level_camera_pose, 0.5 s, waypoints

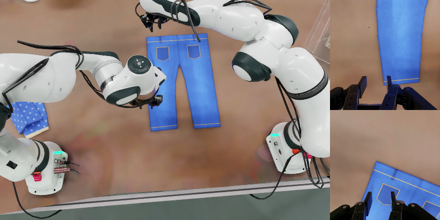R -51 1073 687, -3 99 -16, 89 10 44, 38. L -86 1079 318, 0 100 -7, 100 0 -1, 39. Camera 1202, -1 96 27, 100 1 0
R487768422497599484589510544038 L478770330500600493600500499039

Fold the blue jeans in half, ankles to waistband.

R475768419498600501600502510039 L481768324499600500599501510039
